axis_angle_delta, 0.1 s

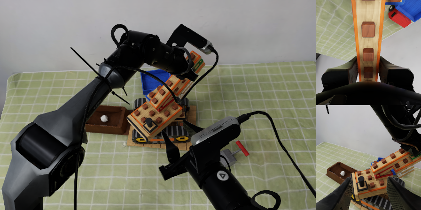R 227 -16 271, 84 47 -28, 49 -87 1, 45. L 454 -53 215, 41 -49 -77, 75 66 -2, 31. Camera 13 -3 711, 54 5 -84, 1 -100 -5

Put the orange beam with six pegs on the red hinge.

right position: 0.0 0.0 0.0; rotation: -0.69 0.51 0.52 0.1; gripper: 4.5
left position: -1.0 0.7 2.0; rotation: -0.07 -0.17 -0.98 2.5; gripper: 2.7
